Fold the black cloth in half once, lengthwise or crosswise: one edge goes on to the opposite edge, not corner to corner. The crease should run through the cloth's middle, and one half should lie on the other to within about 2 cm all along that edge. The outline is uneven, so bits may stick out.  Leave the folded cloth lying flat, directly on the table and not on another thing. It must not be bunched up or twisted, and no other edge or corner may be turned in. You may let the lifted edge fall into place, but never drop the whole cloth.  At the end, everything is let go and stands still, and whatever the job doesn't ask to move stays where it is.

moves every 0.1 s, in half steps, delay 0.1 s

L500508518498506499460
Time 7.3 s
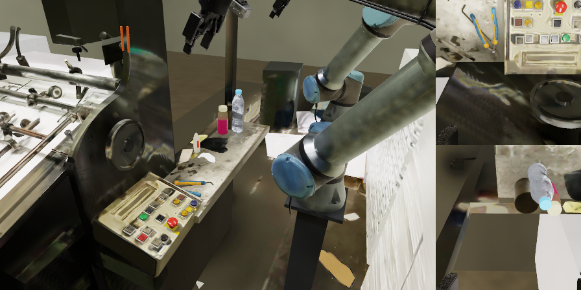C528 R561535618456587523457502410088 L482541453460590519456499410088

L502518535496510499460
L502536569494520498460
L502546588493526496460
L503562615488536495470
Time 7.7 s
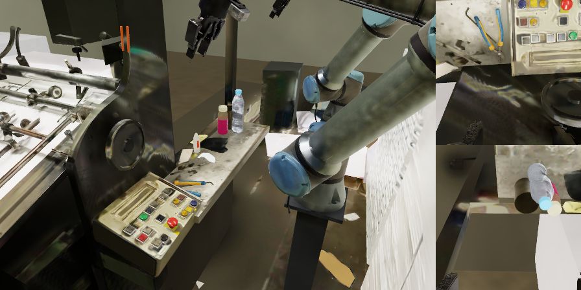C528 R561535618456587523457502410088 L482543458461590520451498413055

L503570628487540494477
L504578636487542494490
L504578633487540494500
L505582632487542494500
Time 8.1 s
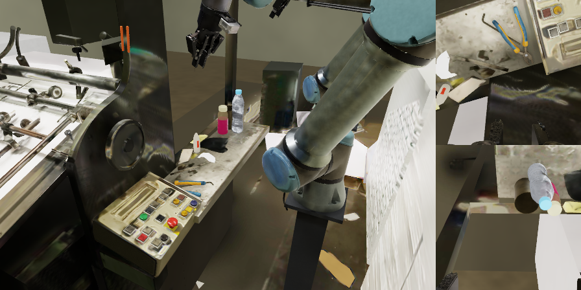C528 R561535618456587523457502410088 L482557483470593521430494429024

L503584630487542494500
L502586629487542494500
L502586629487540494500
L502590626487542494500
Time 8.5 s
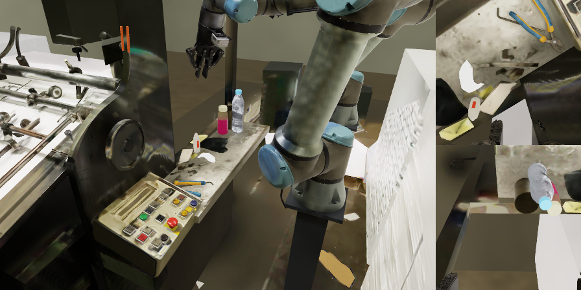C528 R561535618456587523457502410088 L483572506479596520414491450024

L501592623487542494500
L500598619487542494500
L501600618487542494500
L499604614487542494500
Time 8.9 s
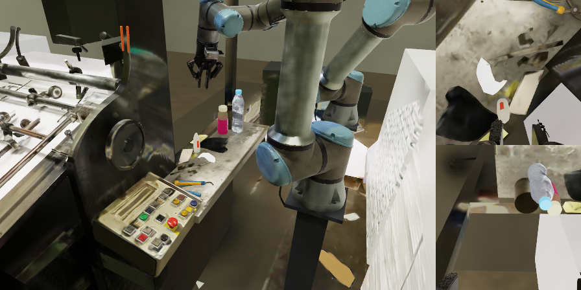C528 R561535618456587523457502410088 L483589528487598516404491475024

L499608611487542494500
L495614606487540494500
L496618601487542494500
L497622594487542494500
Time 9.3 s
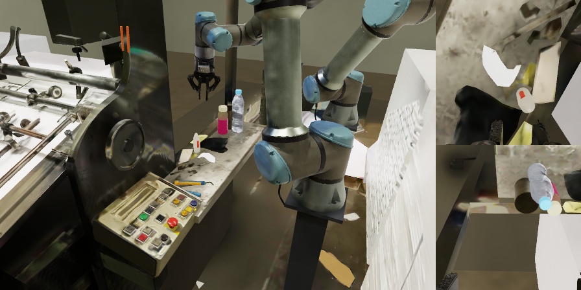C528 R561535618456587523457502410088 L482609547494599510400494501024

L495624590487542494500
L493630580487538494500
L493634575488536495500
L492642563493522496500
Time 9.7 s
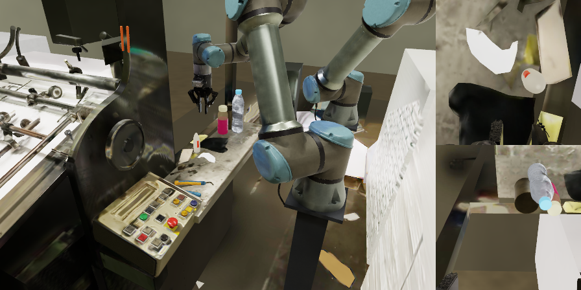C528 R561535618456587523457502410088 L481629562499600503403498524024

L491644558497510500500
L490636541
L490622531
L490600518
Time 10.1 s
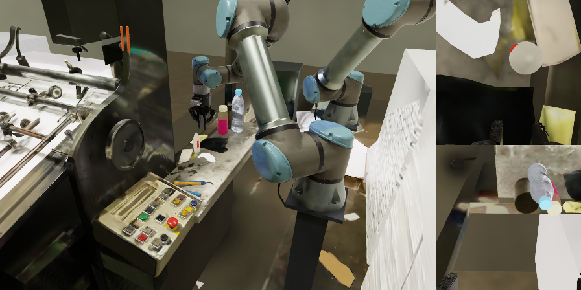C528 R561535618456587523457502410088 L479656572500600500406500533024

L491586514
L493564505
L495550503
L496530502
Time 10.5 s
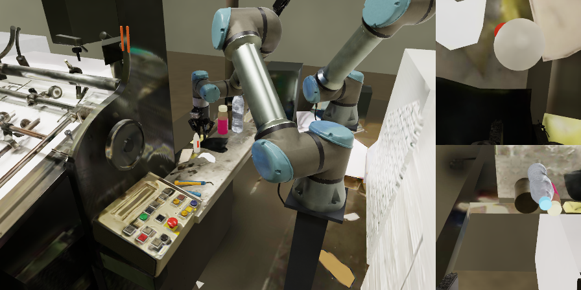C528 R561535618456587523457502410088 L478670575500600500406500533024

L496520502
L497508500
L498504499
hold
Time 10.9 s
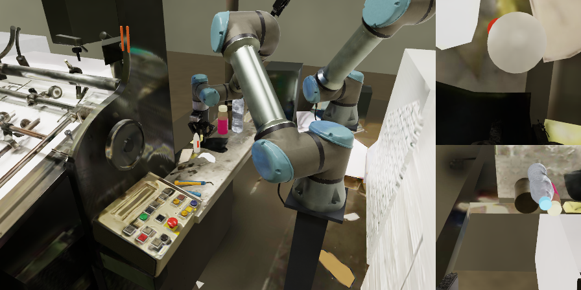C528 R561535618456587523457502410088 L478674575500600500406500533024

hold
L497502500
L497504500
L496504502
L496504502
L495502503
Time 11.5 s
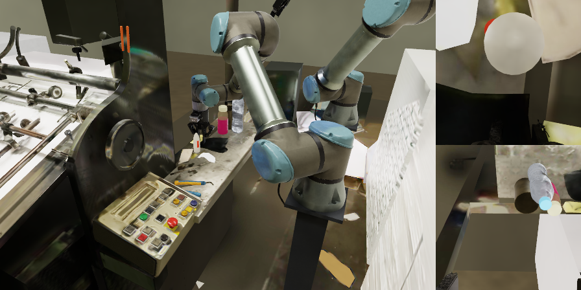C528 R561535618456587523457502410088 L477675575500600500406500533024

L496504502
L496502502
L496504502500500497500
L496502502
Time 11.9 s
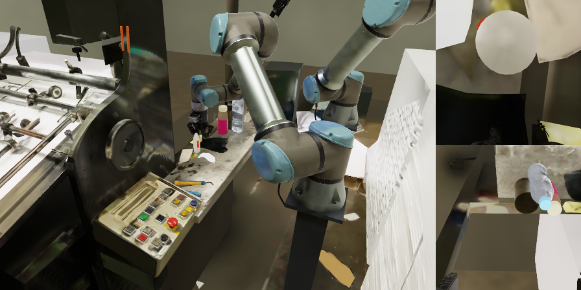C528 R561535618456587523457502410088 L476675575500600500406500533024

L499504502
L500504500
L499506502
L500506503
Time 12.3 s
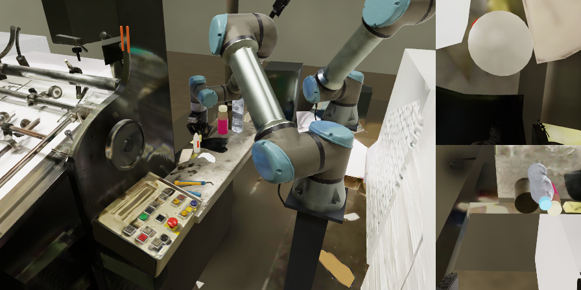C528 R561535618456587523457502410088 L476676575501600500406501533024

L500506503
L502506501
L500506500
hold
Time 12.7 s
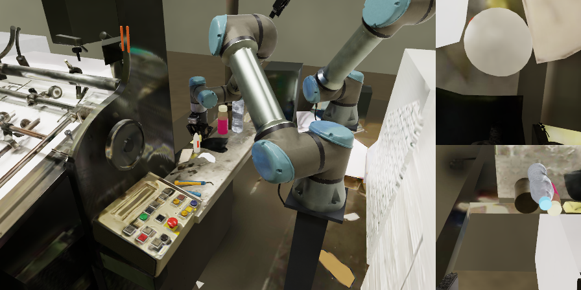C528 R561535618456587523457502410088 L476677575501600500406501533024

L502504501
L502504501
L502506501
L502506501
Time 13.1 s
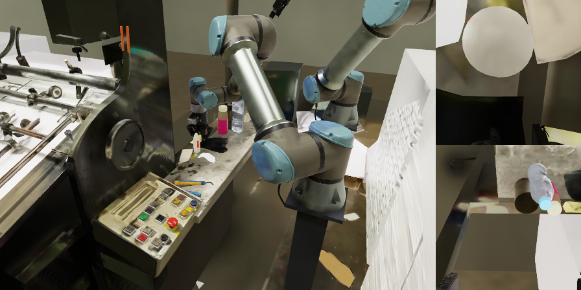C528 R561535618456587523457502410088 L476678575501600500406501533024

L502506501
L500500500
hold
L501498498
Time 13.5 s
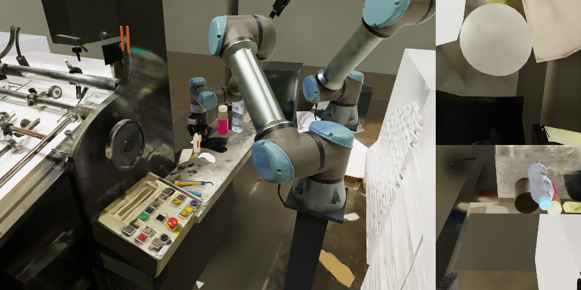C528 R561535618456587523457502410088 L476678575501600500406501533024

L500496500
L500494500
L500496500
L499496502500500500476
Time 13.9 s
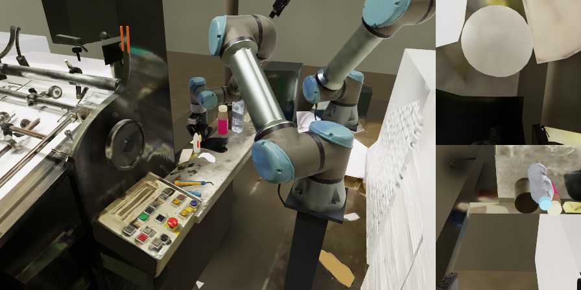C528 R561535618456587523457502410088 L476678575501600500406501533024

L500496503502500501476
L500496503502500501477
L500496500500500500492
L500496503500500500492
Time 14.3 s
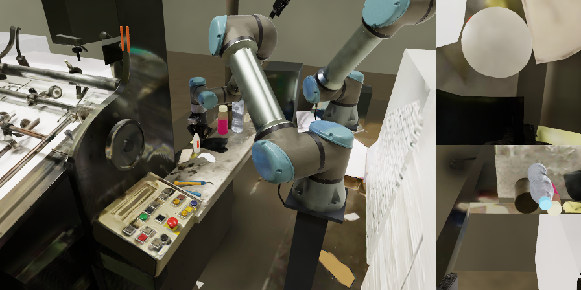C528 R561535618456587523457502410088 L476678575500600500406500533009

L500496503500500500492
hold
hold
hold
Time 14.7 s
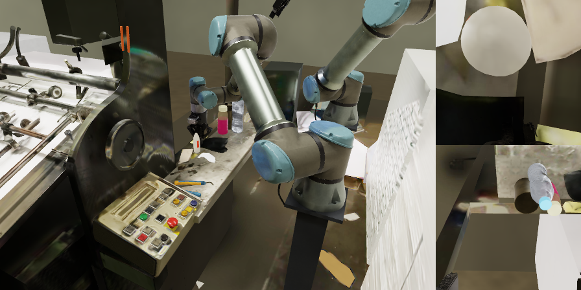C528 R561535618456587523457502410088 L476678575501600500406501533009

L502486501502500507492
L502474501503500515492
L508454499509500533492
L515446497511500546492
L528442495515500557492
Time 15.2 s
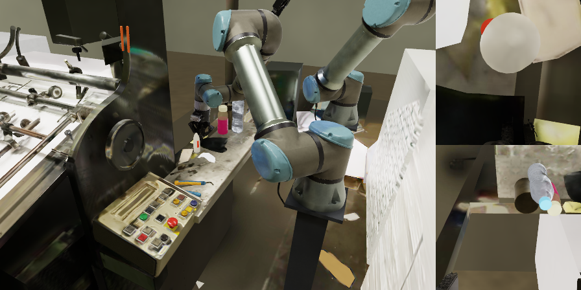C528 R561535618456587523457502410088 L476673575488599503406487533009

L534446494515500560492
L543454492514500561492
L547458490514500558492
L556470489514500556492
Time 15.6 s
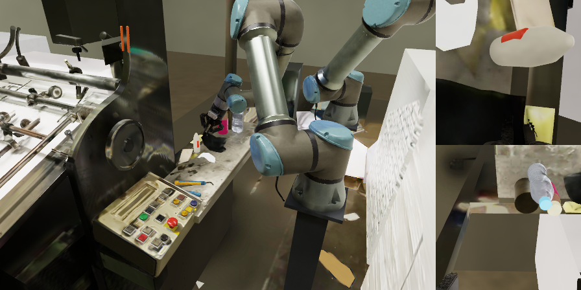C528 R561535618456587523457502410088 L483663573452587511418451530009

L557478488513500550492
L560494487510500545492
L561504486509500539492
L561516486507500529492
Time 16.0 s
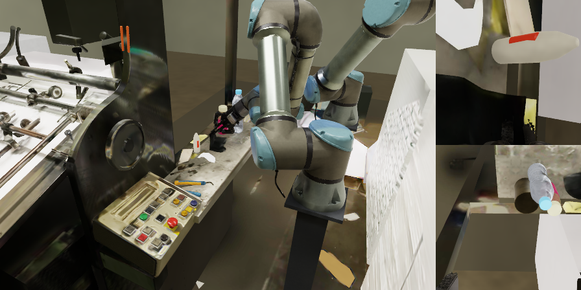C528 R561535618456587523457502410088 L493660571428567517437427526009

L558522486506500524492
L556528486503500515492
L553532487503500513492
L549532488
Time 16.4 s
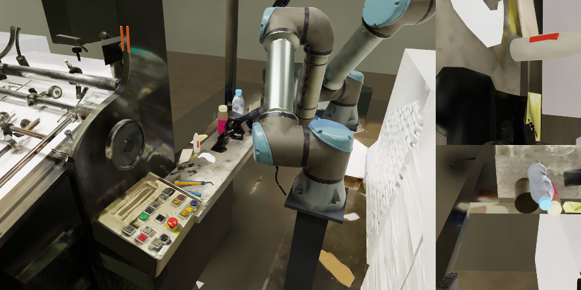C528 R561535618456587523457502410088 L503663569419556519448418523009

L543532489
L537528489
L533526491498500499492
L526520493
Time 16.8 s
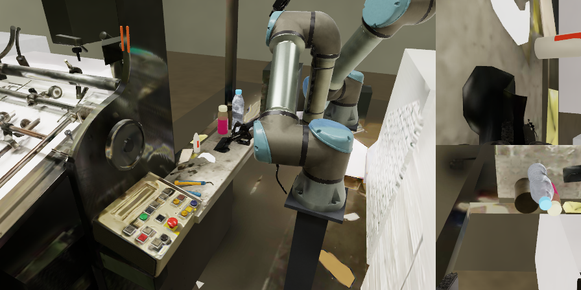C528 R561535618456587523457502410088 L510668567418554519450417522009

L522516495498500496492
L511510496
L505506497
hold
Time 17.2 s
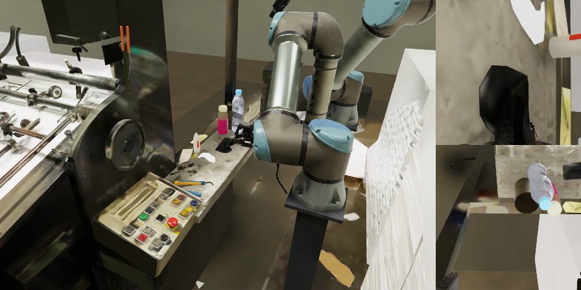C528 R561535618456587523457502410088 L514671566419556519448418523009

hold
hold
hold
L502500501500500500522
L502500501500500500522
